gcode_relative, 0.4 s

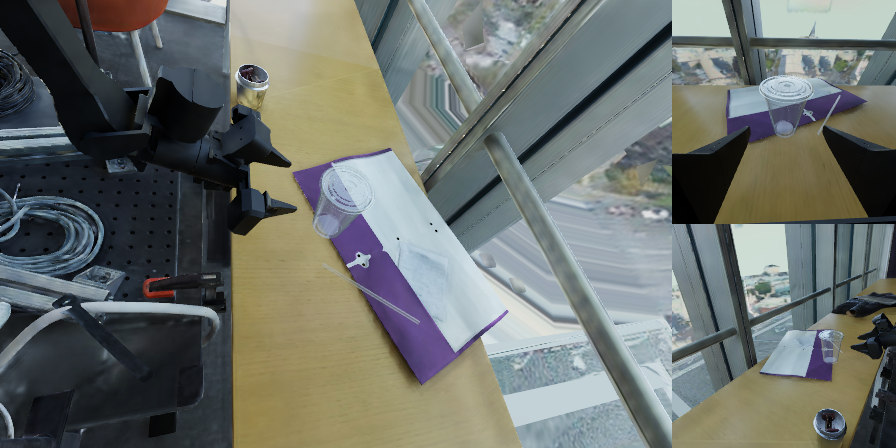R 462 3 116, 94 0 -34, 0 -100 -1, 86. Camera 347 -320 518, 37 50 -79, 93 -16 33

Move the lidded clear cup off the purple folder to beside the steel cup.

G91 G1 X48.8 Y-0.5 Z-12.8 A0.3 B-3.5 C0.4 S86.0
